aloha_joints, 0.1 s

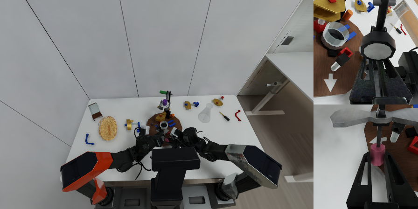R joints 48 90 -37 -20 10 -3, 231 -36 98, 40 73 -55, 85 -52 -7, 16. L joints -60 96 -38 -42 19 -40, 260 -1 155, 73 -63 -27, -41 -71 58, 6. Camera -75 21 831, 62 0 -79, -3 -100 -2
[-1.055, 1.670, -0.664, -0.742, 0.340, -0.700, 0.06, 0.845, 1.576, -0.653, -0.357, 0.173, -0.060, 0.17]

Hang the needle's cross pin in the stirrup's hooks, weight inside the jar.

[-1.055, 1.670, -0.663, -0.741, 0.340, -0.700, 0.00, 0.844, 1.576, -0.644, -0.367, 0.177, -0.067, 0.31]
